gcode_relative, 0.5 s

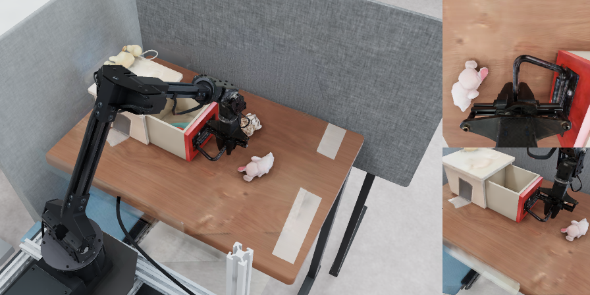R 376 -63 40, 0 0 -100, -4 100 0, 8. Camera -207 -427 835, 55 35 -76, 54 -84 0

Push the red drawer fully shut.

G91 G1 X-0.8 Y69.8 Z1.0 A0.0 B0.0 C0.0 S0.0
